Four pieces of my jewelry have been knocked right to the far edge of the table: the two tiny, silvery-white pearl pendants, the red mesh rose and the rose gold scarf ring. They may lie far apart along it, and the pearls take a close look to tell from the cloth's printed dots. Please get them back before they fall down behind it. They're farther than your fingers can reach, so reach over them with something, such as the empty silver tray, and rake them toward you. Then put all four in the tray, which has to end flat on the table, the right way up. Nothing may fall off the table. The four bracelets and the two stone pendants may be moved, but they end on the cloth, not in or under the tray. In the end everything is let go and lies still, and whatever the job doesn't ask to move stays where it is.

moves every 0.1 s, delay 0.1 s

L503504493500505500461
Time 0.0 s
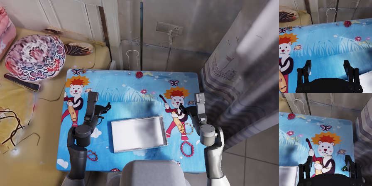C565 R565773360491560580599497513073e587761235 L452771360515558580598500482072e426762233

L505507487499510501461
L508517472498519503473
L513521462498527503492
L512529454497531504500
L511530453497532504500
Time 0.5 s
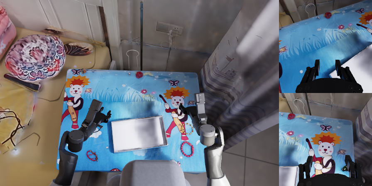C565 R565773360491560580599497513073e587761235 L459776348539558571587501451035e410753227

L511532452496533505500
L512531453496533505500e463462513
L513534452497531504500
L513536451497530504500
L515539450497527503500
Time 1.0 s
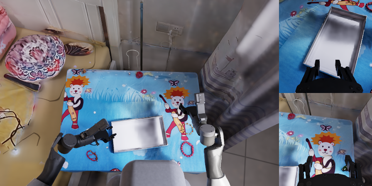C565 R565773360491560580599497513073e587761235 L468791324568564535544502410035e391735228

L515541452498523502500
L512533462498516501500
L508522476498510501500
L504510490499505501500
L502503498
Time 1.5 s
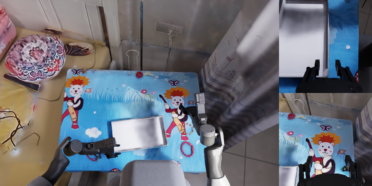C565 R565773360491560580599497513073e587761235 L474807305573567510514500401035e389735232

hold
hold
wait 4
L501504499
L502507499
L505515500
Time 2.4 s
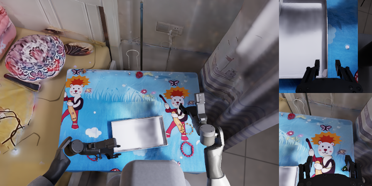C565 R565773360491560580599497513073e587761235 L475808305573568510513500401035e390736233

L507521501
L508522500
L507520500
L504513501
L502507501
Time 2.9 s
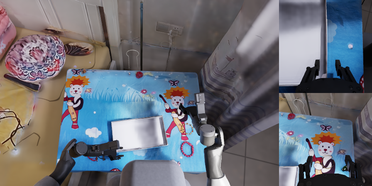C565 R565773360491560580599497513073e587761235 L478818305573568509513500401035e394741233

L501502502501499499464
L500501501501499499464
L500500500500500500477
hold
hold
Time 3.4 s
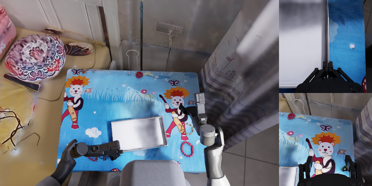C565 R565773360491560580599497513073e587761235 L478819305573567510513500401003e395742233

hold
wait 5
L500493500
L500487500
L500473510506500501498
L501462519511499502498
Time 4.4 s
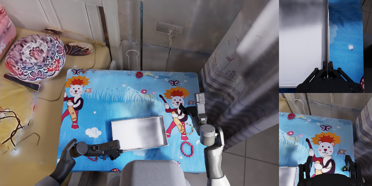C565 R565773360491560580599497513073e587761235 L478815306573568511513501401003e394741233

L500456536520499505498
L498456547526499509498
L495457552529499512498
L492459553530500513498
L490465551529501516498
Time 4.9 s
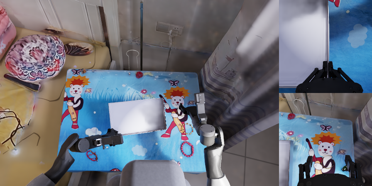C565 R565773360491560580599497513073e587761235 L475796326560570539511542410003e390736235

L489469549528502518498
L491471545527503518498
L490473544527503519498
L491475542525504520498
L492476542524505520498
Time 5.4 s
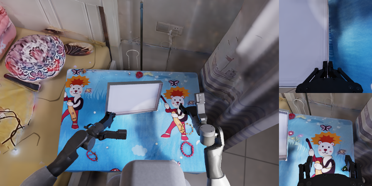C565 R565773360491560580599497513073e587761235 L467782350538561569484578440003e389735243

L492476542524505521498
L493477540524505521498
L495477537523506521498
L495478537523507522498
L497478536522508523498
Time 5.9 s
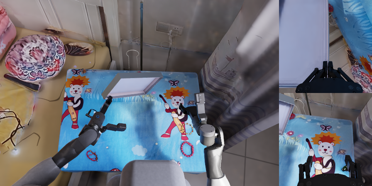C565 R565773360491560580599497513073e587761235 L462770370524540588444580478003e391736253

L498480535521507524498
L500482534520508524498
L501484533519508524498
L500487533517508526498
L501490533516508527498
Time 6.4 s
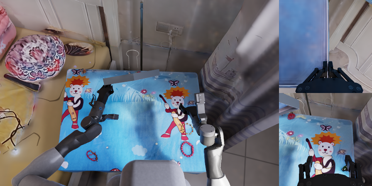C565 R565773360491560580599497513073e587761235 L461761386524519595413547513003e393736263

L502494534515507526498
L502497535513506525498
L506504538508504517498
L508509541505502510498
L509518532502501505498
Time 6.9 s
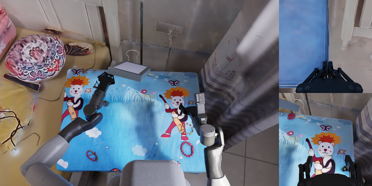C565 R565773360491560580599497513073e587761235 L463761403529511595404504529003e399736274

L506524523
L503521512
L501515505
L499506502
L500502500
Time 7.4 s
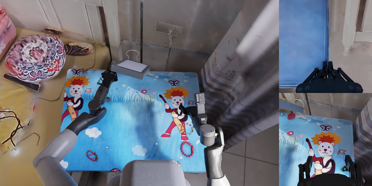C565 R565773360491560580599497513073e587761235 L465770411529511595404501529003e407739281

L500500500
hold
L498504498
L497508495
L495511493
L494511493
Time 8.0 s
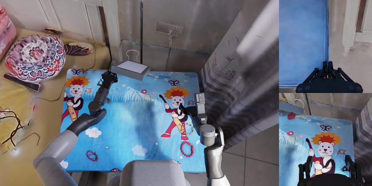C565 R565773360491560580599497513073e587761235 L465772410529510595404501529003e407740280

L496507496
L499503499
hold
hold
L498501498500500500509
L497501496
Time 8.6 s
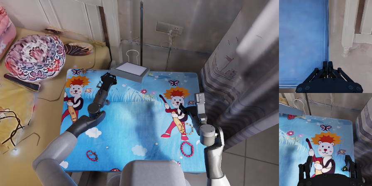C565 R565773360491560580599497513073e587761235 L464774409529510595404501529003e406740278

L496502490
L495501485
L492502477
L490501471
L487502466
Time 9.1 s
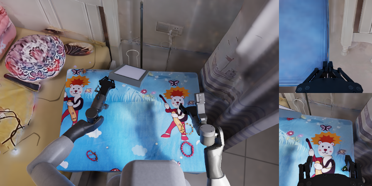C565 R565773360491560580599497513073e587761235 L461774401529510595404501529003e402739273

L487501462
L486501461
L487501461
L487501461
L487501461
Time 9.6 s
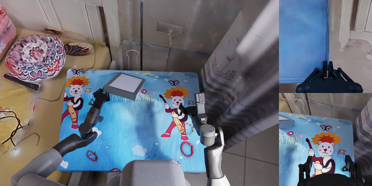C565 R565773360491560580599497513073e587761235 L455774382529510595404501529003e391733261

L486502461
L486502460
L488503461
L489503464
L491503470
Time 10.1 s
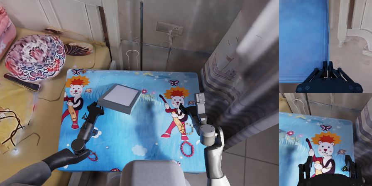C565 R565773360491560580599497513073e587761235 L449774363529510595404501529003e383724251

L492503476
L495502484
L497502490
L499501495
L500501498
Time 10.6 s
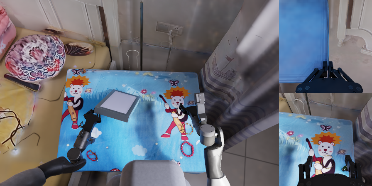C565 R565773360491560580599497513073e587761235 L446774355529510595404501529003e381719248

hold
hold
hold
L502499504500500500490
L503496509
L504486521
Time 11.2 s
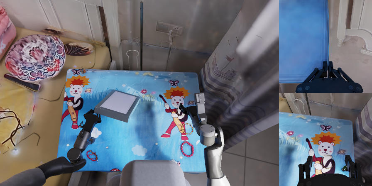C565 R565773360491560580599497513073e587761235 L447774355529510595404501529003e381718248

L503477530
L495463537501499500498
L489455539
L473460540502499500498
L460470540501499500498
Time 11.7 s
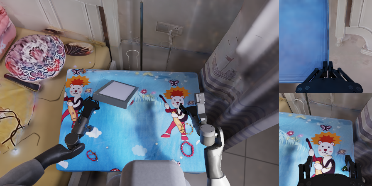C565 R565773360491560580599497513073e587761235 L444762370529512595404502529003e380716251

L442485540500497502498
L434490540500497502498
L430495539500497501498
L429494539500497501498
L433496539500497501498
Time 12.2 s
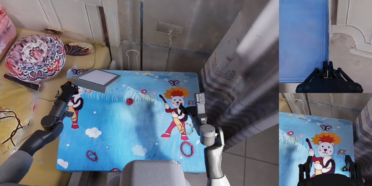C565 R565773360491560580599497513073e587761235 L415757387527515595404501527003e380714254

L436495540500497500498
L456498543
L473500545501497500498
L494510536
L500518525
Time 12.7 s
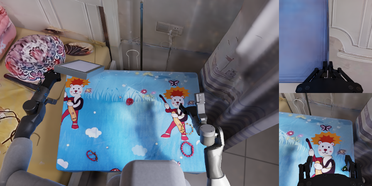C565 R565773360491560580599497513073e587761235 L392760406524516596403501525003e386723265

L501525509
L498525499
L496518496
L498512496
L499503498
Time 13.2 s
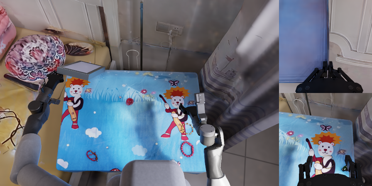C565 R565773360491560580599497513073e587761235 L392770408524516596403501524003e393729272

hold
hold
hold
L498500498500500500509
L498500495
L496501489
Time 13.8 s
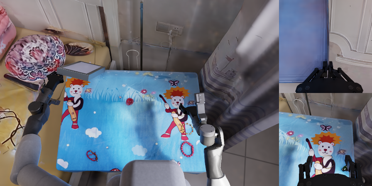C565 R565773360491560580599497513073e587761235 L392771408524516596403501524003e392729271

L495501484
L495501475500498500500
L496501468500496500500
L500501461500495500500
L503501458500494500500
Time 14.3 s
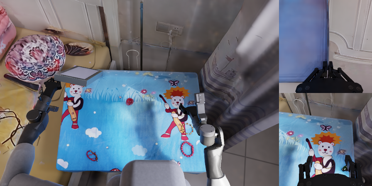C565 R565773360491560580599497513073e587761235 L390771396519515597402501519003e386724261

L506502456499494500500
L507503456499494500500
L509503457499494500500
L510504457499494500500
L512503457499494500500
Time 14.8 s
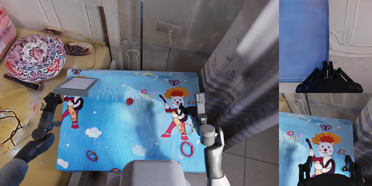C565 R565773360491560580599497513073e587761235 L392770376506514599400501506003e379712248

L512503457499493500500
L513503459499494500500
L512503461498495499500
L509503468498497499500
L506502474499499500500
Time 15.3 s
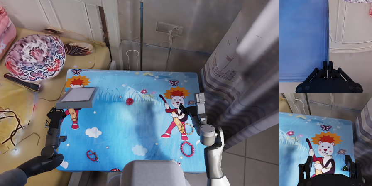C565 R565773360491560580599497513073e587761235 L397771356494515599400501494003e376701244

L503502483
L502502489
L501501495
L500500498
hold
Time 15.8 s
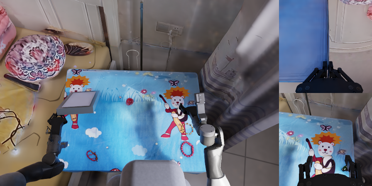C565 R565773360491560580599497513073e587761235 L399771350493515599400501493003e376698244

hold
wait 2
L501498504500500500490
L500496509
L501485518
L500476524
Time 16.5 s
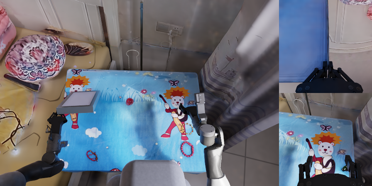C565 R565773360491560580599497513073e587761235 L398770352493516598400501493003e376697244

L503466523501498495498
L506462519501496490498
L513470516499494481498
L517481514498492474498
L522488510497492471498
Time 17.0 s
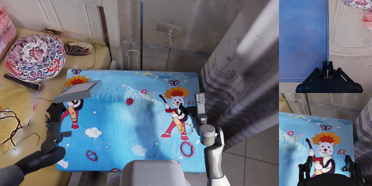C565 R565773360491560580599497513073e587761235 L400759360488521597404522483003e376692245

L524493508496491470498
L526497505494492471498
L529500502493493471498
L530504498491493471498
L531507495490494470498
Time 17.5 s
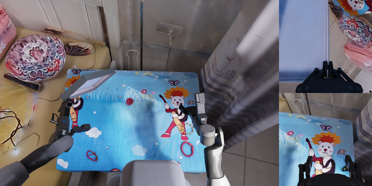C565 R565773360491560580599497513073e587761235 L411761361488540591433564463003e376696245

L532510491489496471498
L532512488487497472498
L533515483486498473498
L532515481486499474498
L533519475484501474498
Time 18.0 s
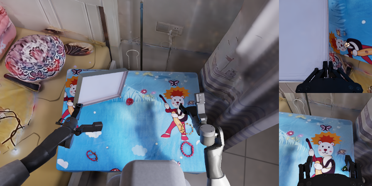C565 R565773360491560580599497513073e587761235 L428771354509562578478578441003e376696245

L531522472483501474498
L529525469482502475498
L531527465481503475498
L533530460480504477498
L536532457480505477498
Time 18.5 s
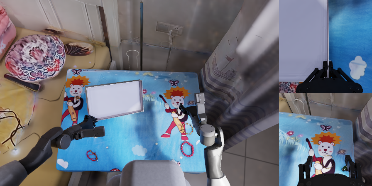C565 R565773360491560580599497513073e587761235 L447783337545570555509558419003e376696245

L538534456479504480498
L539536456478504482498
L541535455477504485498
L538536455477504489498
L529536463481503493498
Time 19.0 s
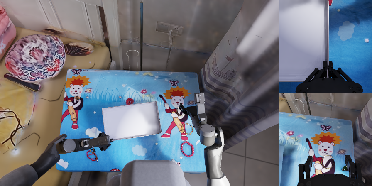C565 R565773360491560580599497513073e587761235 L468801314571566523515518403003e379714245

L521537473485502496498
L511531488493500498498
L505525497
L501515501
L501508500
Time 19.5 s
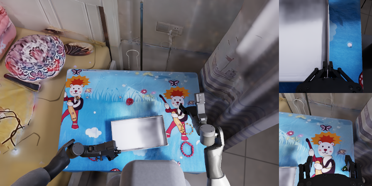C565 R565773360491560580599497513073e587761235 L476817304576565510514500401003e385728245

L501502502500500500528
L501501502500500500528
L501500502500500500521
L500500501500501500505
hold
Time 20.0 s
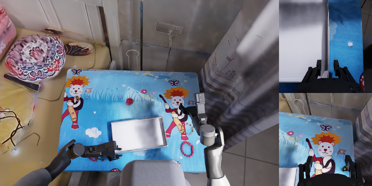C565 R565773360491560580599497513073e587761235 L476818304576565510514499401028e385730245

hold
hold
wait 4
L499494500
L498488500
L493477503499498500500
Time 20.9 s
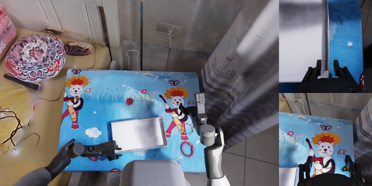C565 R565773360491560580599497513073e587761235 L476817305576564510513500401028e385728245

L489470505499496501500
L479474519497488503538
L473481531495481504538
L466489541494476506526
L464494545493474506508
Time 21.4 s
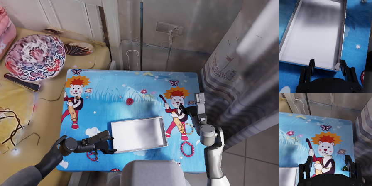C565 R565773360491560580599497513073e587761235 L466805314570568522535494406061e380718244

L464497545492473506500
L463498546492472507500
L464498547493472507500
L466497547493471506500
L466498547493471506500
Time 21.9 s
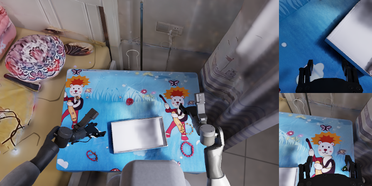C565 R565773360491560580599497513073e587761235 L446805336545580540577487437064e381720246

L467497548493471506500
L467497548493471506500
L468496548494472505500
L466498551494473505500
L465500553493473504500e535520547
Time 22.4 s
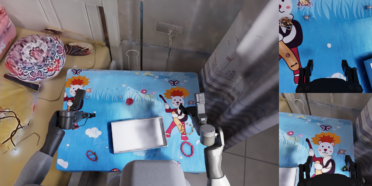C565 R565773360491560580599497513073e587761235 L426806358512590542599493486064e393737255

L466502552494475504500e531505552
L463503551494477505500
L475503537496483503500
L485501525498489501500
L492501511499495501500e502490514
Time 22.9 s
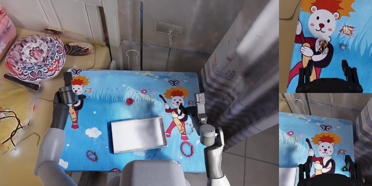C565 R565773360491560580599497513073e587761235 L410808380492594534597499525064e407741278

L497500503e496492506
L496500499
L497500499
hold
hold
hold
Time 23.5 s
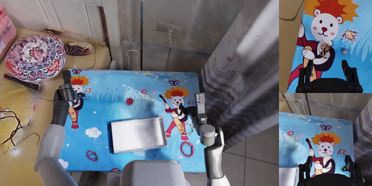C565 R565773360491560580599497513073e587761235 L408808381490594533596500528064e408739281

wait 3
L499505503
L497510506
L496520510
L496527513
L498527510e510491517
